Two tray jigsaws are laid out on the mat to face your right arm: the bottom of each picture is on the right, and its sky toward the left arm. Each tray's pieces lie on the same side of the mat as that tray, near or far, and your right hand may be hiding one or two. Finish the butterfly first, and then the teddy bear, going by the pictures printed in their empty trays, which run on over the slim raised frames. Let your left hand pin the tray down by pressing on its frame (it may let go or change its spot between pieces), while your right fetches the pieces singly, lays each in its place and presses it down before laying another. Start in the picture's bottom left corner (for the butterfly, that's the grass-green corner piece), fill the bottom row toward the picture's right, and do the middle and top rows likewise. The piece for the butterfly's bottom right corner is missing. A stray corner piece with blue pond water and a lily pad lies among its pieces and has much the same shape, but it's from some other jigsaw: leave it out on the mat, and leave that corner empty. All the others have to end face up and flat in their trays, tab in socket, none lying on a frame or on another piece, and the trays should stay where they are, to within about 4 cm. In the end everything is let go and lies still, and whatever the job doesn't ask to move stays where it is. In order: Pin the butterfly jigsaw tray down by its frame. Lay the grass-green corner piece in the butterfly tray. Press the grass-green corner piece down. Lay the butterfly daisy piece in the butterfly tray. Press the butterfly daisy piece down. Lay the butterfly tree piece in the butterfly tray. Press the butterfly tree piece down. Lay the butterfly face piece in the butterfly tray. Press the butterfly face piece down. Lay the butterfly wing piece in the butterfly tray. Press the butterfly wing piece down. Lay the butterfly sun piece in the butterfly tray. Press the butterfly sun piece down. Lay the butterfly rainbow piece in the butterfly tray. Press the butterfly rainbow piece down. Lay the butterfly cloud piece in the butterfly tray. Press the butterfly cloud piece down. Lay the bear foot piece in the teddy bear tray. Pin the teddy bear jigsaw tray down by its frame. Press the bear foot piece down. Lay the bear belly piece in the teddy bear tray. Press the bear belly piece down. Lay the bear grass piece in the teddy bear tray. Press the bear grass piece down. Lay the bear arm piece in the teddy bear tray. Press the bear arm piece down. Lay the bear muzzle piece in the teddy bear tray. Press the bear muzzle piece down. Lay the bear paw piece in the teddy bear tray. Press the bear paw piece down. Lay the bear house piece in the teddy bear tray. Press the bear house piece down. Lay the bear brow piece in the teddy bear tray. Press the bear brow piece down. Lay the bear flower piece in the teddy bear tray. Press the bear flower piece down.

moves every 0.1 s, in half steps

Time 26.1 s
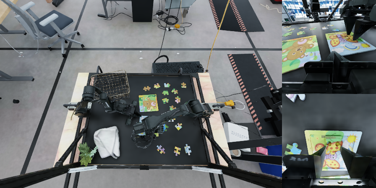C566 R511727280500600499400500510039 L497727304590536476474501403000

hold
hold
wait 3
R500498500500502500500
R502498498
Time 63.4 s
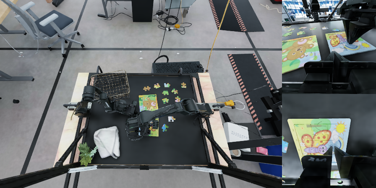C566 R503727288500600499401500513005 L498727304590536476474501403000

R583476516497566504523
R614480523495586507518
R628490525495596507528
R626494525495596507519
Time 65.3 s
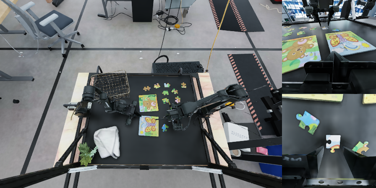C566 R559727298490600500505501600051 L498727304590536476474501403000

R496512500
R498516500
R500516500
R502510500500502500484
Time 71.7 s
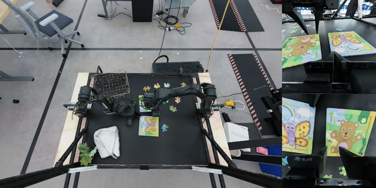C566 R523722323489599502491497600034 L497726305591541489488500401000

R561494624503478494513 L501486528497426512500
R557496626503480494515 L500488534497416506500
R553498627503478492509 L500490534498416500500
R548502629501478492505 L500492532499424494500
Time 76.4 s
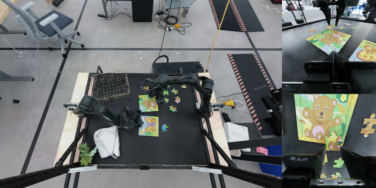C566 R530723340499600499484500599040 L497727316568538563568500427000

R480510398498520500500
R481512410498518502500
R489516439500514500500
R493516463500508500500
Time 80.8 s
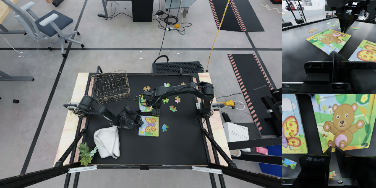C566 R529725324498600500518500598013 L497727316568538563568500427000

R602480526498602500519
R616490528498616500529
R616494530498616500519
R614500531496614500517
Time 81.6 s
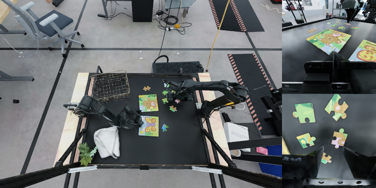C566 R570725335500600500600500492051 L497727316568538563568500427000

R535520510500544502500
R512512503500520502500
R504504502500506500500
hold
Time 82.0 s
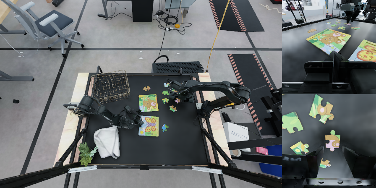C566 R573727335499600501598501479051 L497727316568538563568500427000

hold
hold
hold
R498506502
R498512502
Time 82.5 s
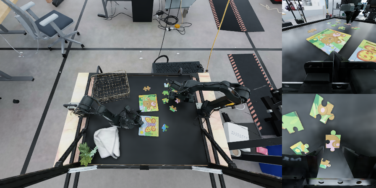C566 R573727336499600501598501479051 L497727316568538563568500427000

R498514500
R500516500
R500510500500500500484
R500504500500500500484
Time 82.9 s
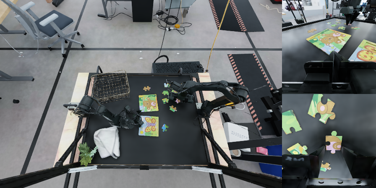C566 R573730336499600501598501479043 L497727316568538563568500427000

R502502500500500500490
R500500500
R500482498
R500464498
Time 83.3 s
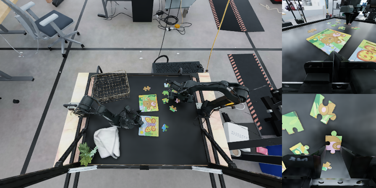C566 R573728336499600501598501479040 L497727316568538563568500427000

R498474502500500500506
R500492500
hold
hold
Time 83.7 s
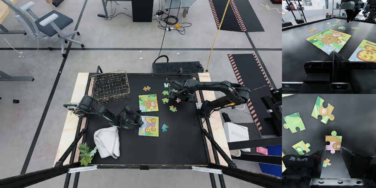C566 R573725336500600501598501479040 L497727316568538563568500427000

hold
R482492498500496500500
R463484496500494500500
R424482491500490502500
R398488488500488500500
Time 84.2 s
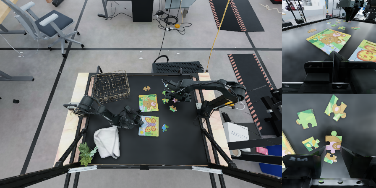C566 R562723334500600501599501485040 L497727316568538563568500427000

R381492486500484502500
R383498486500484500500
R385502486500486500500
R385506486500486500500
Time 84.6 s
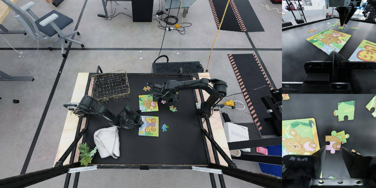C566 R539723332499600501600501495040 L497727316568538563568500427000

R398508488500486500500
R408510489500488500500
R439516491500492500500
R461518495500494502500
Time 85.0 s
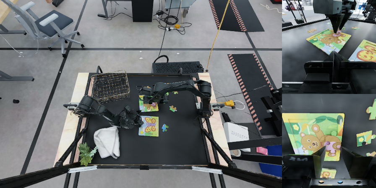C566 R524726330500600501600500502040 L497727316568538563568500427000

R484514498
R494510501
R498504498
hold
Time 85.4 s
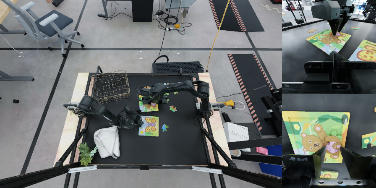C566 R522728330499600501600501503040 L497727316568538563568500427000

hold
hold
R500500500500500500514
R500498500500500498506
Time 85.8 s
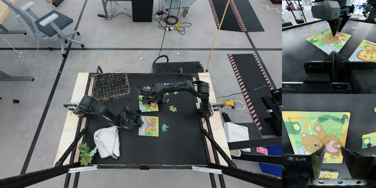C566 R522728330499600501600501503046 L497727316568538563568500427000

R500494500
R500492500
R499494508500500500475
R498496518500500502476
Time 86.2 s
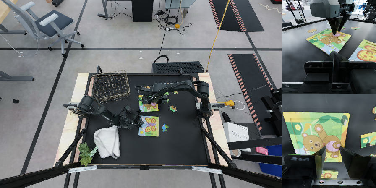C566 R522727331500600501600500503031 L497727316568538563568500427000

R498502518500500502470
R498508516500500500482
R499512510500500498491
R504514502
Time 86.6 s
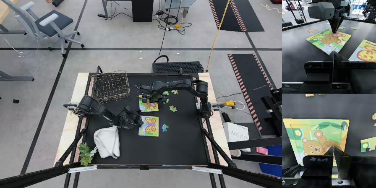C566 R522728333500600501600500503003 L497727316568538563568500427000

R504510500
R502506500
R502504500
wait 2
R502502500
R502500500
R502502498
R502502496
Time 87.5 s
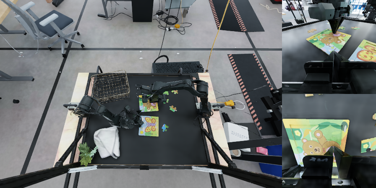C566 R522728333499600501600501503003 L497727316568538563568500427000

R501502494
R503502494
R504502498
R502504500
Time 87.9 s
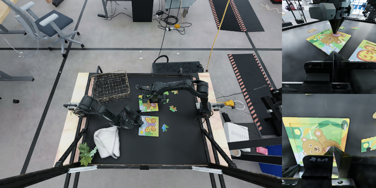C566 R522728333499600501600501503003 L497727316568538563568500427000

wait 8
R502496502
R500490502
R507482507500518500508
R514474514500536502508
R534474532498566502523
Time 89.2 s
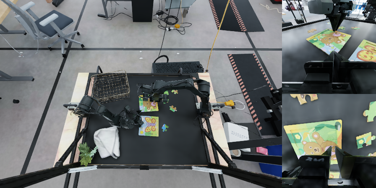C566 R524725334500600501599501486013 L497727316568538563568500427000

R550478546498586500519
R559486555498598500529
R559492553498598500519
R559498553498596502517
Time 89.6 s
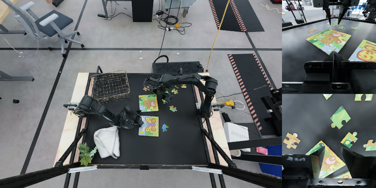C566 R536723345501600500570500428046 L497727316568538563568500427000

R559502555498596502508
R552510548498586502500
R545514543498578500500
R527518527500554500500
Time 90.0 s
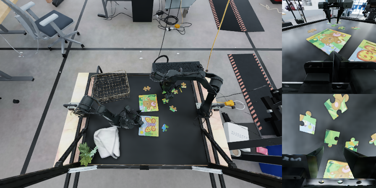C566 R545724354501600500524499403052 L497727316568538563568500427000

R514518514500536500500
R505510505500516500500
R502502504
hold
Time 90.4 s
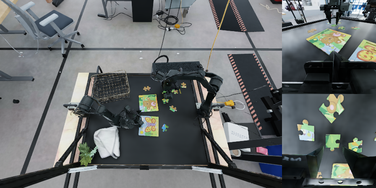C566 R547727356501600499508499400052 L497727316568538563568500427000

hold
hold
R502506502
R502514500500502502500
R502518502
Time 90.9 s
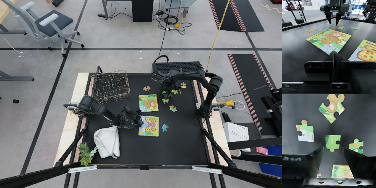C566 R547728356500600500508500400052 L497727316568538563568500427000

R500518502
R500510500500500500484
R500502500500500500484
R500500500500500500490
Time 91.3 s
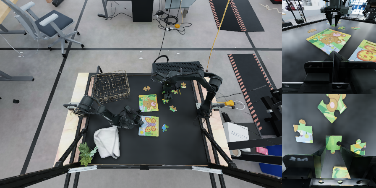C566 R547730356500600500507500400040 L497727316568538563568500427000

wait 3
R500500500500500500507
hold
R500482500
R500464502
R498472502
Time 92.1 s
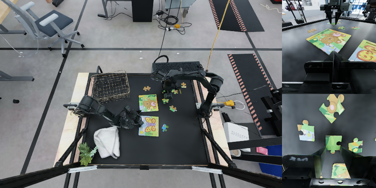C566 R547726356500600499507499400040 L497727316568538563568500427000

R498492500
hold
hold
hold
R481490492
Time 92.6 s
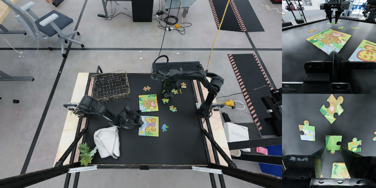C566 R546725356500600500507500400040 L497727316568538563568500427000

R462480482
R418482468500504500500
R390492455
R388502453
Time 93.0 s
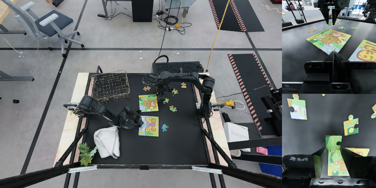C566 R529723348501600500505500400040 L497727316568538563568500427000

R404510459500504502500
R436516473
R460520483
R483516494
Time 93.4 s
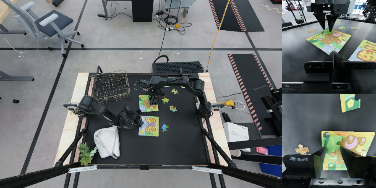C566 R518727343501600500504500400040 L497727316568538563568500427000

R494512499
R500504500
hold
hold
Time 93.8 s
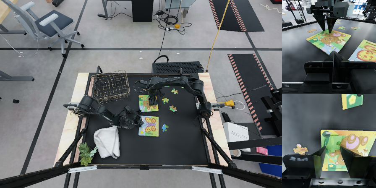C566 R518728343501600500504500400040 L497727316568538563568500427000

hold
R502500502
R502500502500502500500
hold
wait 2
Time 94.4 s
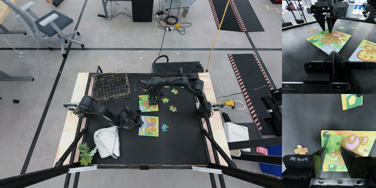C566 R518728344501600500503500400040 L497727316568538563568500427000

hold
R500500500500500500514
R500500502500502500507
R500496500
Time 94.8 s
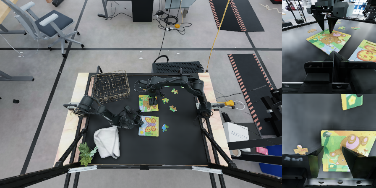C566 R518728344500600500503500400048 L497727316568538563568500427000

R500492500
R508494499500500500475
R518498500500500500475
R518506502500500500469
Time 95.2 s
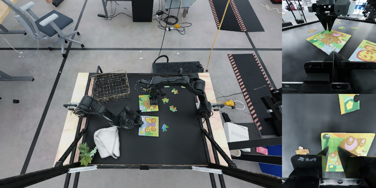C566 R520727344500600500502500400020 L497727316568538563568500427000

R514508502500500500482
R510512499500500500492
R508514499
R504510500
